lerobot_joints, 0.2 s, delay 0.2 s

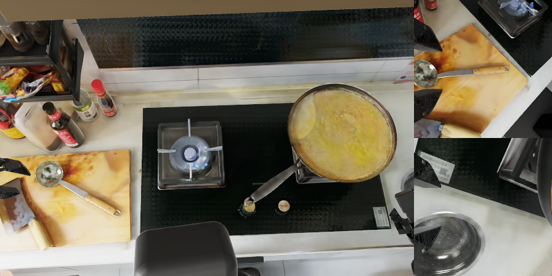R joints 83 -48 -60 -121 -36 33 11, 239 -642 91, 52 -25 -81, 24 -87 42, 55. L joints -20 93 -29 -80 17 -58 -71, 338 437 220, 6 -48 -87, -74 56 -36, 54. Camera 36 -35 1211, 38 -3 -93, -5 -100 1
{"right_j1.pos": 82.9, "right_j2.pos": -47.8, "right_j3.pos": -60.2, "right_j4.pos": -120.9, "right_j5.pos": -35.9, "right_j6.pos": 33.4, "right_j7.pos": 11.1, "right_grip.pos": 51, "left_j1.pos": -19.9, "left_j2.pos": 92.5, "left_j3.pos": -29.0, "left_j4.pos": -80.0, "left_j5.pos": 17.4, "left_j6.pos": -57.9, "left_j7.pos": -71.1, "left_grip.pos": 50}

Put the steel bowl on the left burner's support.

{"right_j1.pos": 81.1, "right_j2.pos": -49.7, "right_j3.pos": -59.4, "right_j4.pos": -120.1, "right_j5.pos": -36.4, "right_j6.pos": 37.1, "right_j7.pos": 7.4, "right_grip.pos": 51, "left_j1.pos": -19.9, "left_j2.pos": 92.5, "left_j3.pos": -29.0, "left_j4.pos": -80.0, "left_j5.pos": 17.4, "left_j6.pos": -57.9, "left_j7.pos": -71.1, "left_grip.pos": 50}
